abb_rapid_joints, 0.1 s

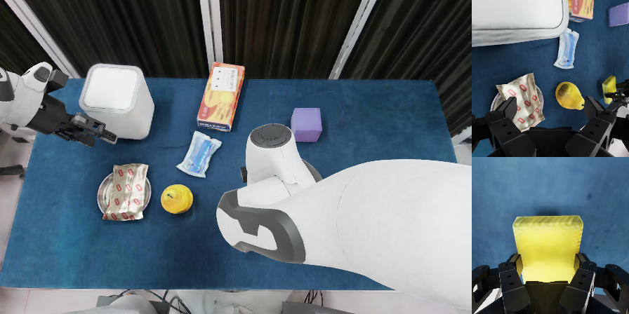R joints 32 3 3 -156 9 141 -35, 251 -54 56, -30 -9 -95, 29 -96 0, 60. L joints 12 -2 17 -140 -33 114 10, 391 342 181, -3 -58 -81, -10 -80 58, 85. Camera 112 12 865, 36 3 -93, 9 -100 0
T_ROB_R: MoveAbsJ [32.1,3.1,3.3,-156.3,9.1,141.2,-34.5], vmax, fine, tool0;
T_ROB_R: g_MoveTo 59.7;
T_ROB_L: MoveAbsJ [11.7,-1.6,17.2,-140.2,-32.5,114.1,10.0], vmax, fine, tool0;
T_ROB_L: g_MoveTo 84.5;

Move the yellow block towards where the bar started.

T_ROB_R: MoveAbsJ [34.0,5.0,5.5,-153.6,13.0,140.7,-29.4], vmax, fine, tool0;
T_ROB_R: g_MoveTo 19.5;
T_ROB_L: MoveAbsJ [10.1,-2.4,15.4,-139.0,-29.9,115.5,6.7], vmax, fine, tool0;
T_ROB_L: g_MoveTo 85.0;
